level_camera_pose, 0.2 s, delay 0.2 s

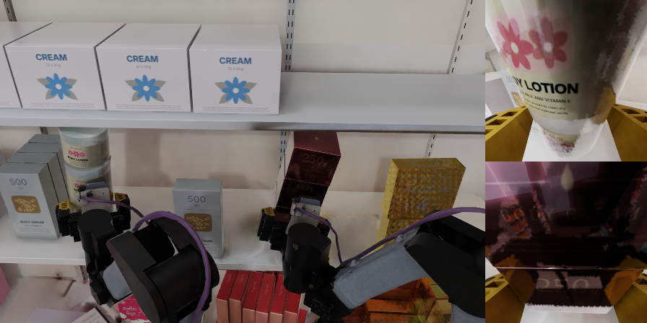R 110 551 692, 4 -3 100, 99 17 -4, 91. L -326 521 703, -37 -12 92, 92 9 38, 90. Camera 662, 0 51 86, 100 0 0
R528638423504497600599517496091 L418630426463488592592509538090

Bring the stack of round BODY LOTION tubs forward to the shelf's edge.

R527647422503501600599511497076 L419647426464498593593505536076
